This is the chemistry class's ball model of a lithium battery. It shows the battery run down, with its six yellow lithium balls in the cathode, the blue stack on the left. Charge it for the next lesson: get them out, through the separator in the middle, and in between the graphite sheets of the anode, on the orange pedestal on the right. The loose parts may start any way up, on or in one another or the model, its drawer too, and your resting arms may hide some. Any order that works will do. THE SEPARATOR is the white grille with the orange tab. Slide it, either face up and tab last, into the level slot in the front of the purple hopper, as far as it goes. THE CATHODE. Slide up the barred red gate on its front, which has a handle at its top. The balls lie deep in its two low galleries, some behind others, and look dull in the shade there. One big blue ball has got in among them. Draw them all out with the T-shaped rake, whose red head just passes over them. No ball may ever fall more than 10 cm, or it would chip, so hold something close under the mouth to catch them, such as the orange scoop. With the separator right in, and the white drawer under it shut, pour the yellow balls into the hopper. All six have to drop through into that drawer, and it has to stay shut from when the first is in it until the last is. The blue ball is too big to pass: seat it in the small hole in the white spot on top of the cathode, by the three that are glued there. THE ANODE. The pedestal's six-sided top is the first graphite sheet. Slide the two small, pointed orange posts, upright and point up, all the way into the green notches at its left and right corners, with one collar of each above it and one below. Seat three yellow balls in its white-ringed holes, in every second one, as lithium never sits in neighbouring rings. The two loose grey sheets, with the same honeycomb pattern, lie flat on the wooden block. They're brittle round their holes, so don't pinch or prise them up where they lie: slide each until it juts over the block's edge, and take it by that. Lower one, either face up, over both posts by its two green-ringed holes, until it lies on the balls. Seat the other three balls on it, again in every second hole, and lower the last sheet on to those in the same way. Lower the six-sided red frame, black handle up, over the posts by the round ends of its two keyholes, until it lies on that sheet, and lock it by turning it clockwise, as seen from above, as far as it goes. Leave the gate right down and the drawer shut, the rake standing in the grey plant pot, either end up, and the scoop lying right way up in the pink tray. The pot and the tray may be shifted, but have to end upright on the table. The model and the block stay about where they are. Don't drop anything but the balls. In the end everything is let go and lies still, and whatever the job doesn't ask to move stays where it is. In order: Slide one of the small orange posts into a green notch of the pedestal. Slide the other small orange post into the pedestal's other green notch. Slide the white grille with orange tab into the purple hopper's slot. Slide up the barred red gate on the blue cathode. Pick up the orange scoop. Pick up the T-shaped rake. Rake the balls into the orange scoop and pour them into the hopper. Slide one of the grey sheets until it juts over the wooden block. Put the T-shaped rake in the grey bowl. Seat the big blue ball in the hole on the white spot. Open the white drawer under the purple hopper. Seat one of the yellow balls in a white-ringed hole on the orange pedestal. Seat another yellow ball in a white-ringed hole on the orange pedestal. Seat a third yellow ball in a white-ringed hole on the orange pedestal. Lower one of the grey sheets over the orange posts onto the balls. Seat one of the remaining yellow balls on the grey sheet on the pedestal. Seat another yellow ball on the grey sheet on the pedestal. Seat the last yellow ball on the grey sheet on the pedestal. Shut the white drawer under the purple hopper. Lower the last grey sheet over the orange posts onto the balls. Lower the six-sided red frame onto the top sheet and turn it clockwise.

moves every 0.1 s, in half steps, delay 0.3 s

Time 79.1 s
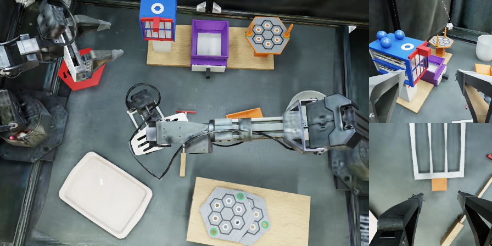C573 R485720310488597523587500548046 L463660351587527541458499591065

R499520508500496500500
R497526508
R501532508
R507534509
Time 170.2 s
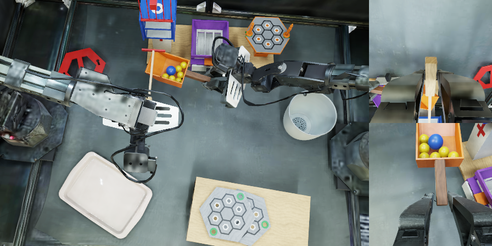C573 R515700342427563524532500595015 L480683314501596529600500496013

R561506489504526498490
R560506503502526498490
R561510513500528498490
R560508521500528498490
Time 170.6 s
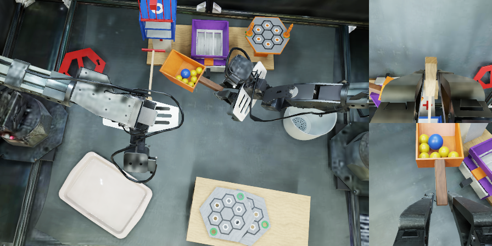C573 R524700338432563537549501587015 L480683314501596529600500496013

R558510523502528498490
R537508515500518498490
R533508515500516498490
R533508515502514496490
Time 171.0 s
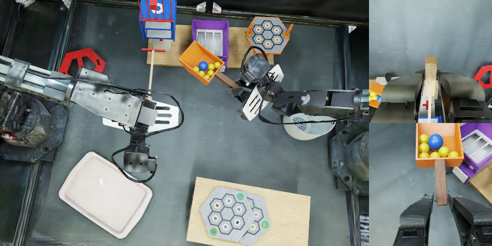C573 R533701342439564547562502578015 L480683315501596529600500496013

R534510517502516496490
R529508516502512496490
R525510514502510496490
R523508512502508498490
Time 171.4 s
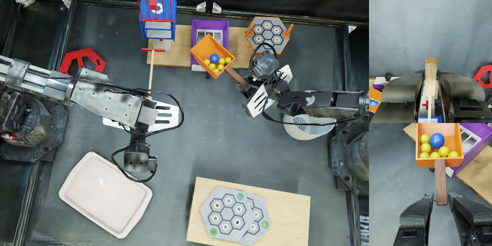C573 R538701345445564554571502570015 L480683315501596529600500496013

R521506510502508498490
R521506510502508498490
R521506512502508498490
R523508510500508496490
